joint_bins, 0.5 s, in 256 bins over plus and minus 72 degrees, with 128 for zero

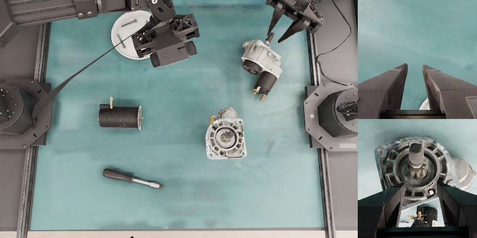R joints -68 6 31 31 72 37, 221 -272 93, -40 35 -85, -52 -85 -10, 31. L joints 23 18 -4 -16 70 100, 133 18 141, -20 -20 -96, -32 94 -13, 14. Camera -164 13 799, 19 -2 -98, 1 -100 2

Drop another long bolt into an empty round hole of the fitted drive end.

128 128 128 128 128 128 113 129 139 136 170 118 120 41
